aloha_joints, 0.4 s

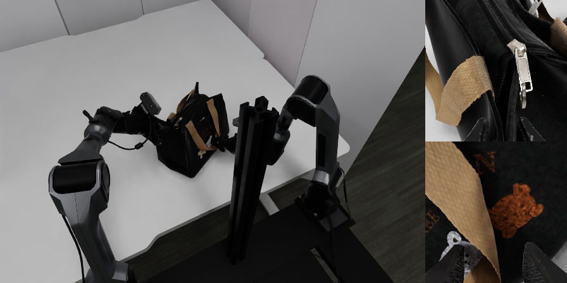R joints 26 107 -19 4 -56 44, 321 -136 68, 79 41 -46, 2 -76 -65, 38. L joints -20 105 -76 -57 47 101, 378 30 175, 18 -73 -66, -98 -12 -13, 17. Camera -274 186 937, 55 -28 -79, -45 -89 0
[-0.357, 1.824, -1.328, -0.987, 0.827, 1.765, 0.17, 0.455, 1.860, -0.323, 0.066, -0.985, 0.766, 0.38]

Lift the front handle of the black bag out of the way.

[-0.357, 1.825, -1.330, -0.990, 0.831, 1.771, 0.00, 0.451, 1.859, -0.342, 0.060, -0.976, 0.769, 0.00]
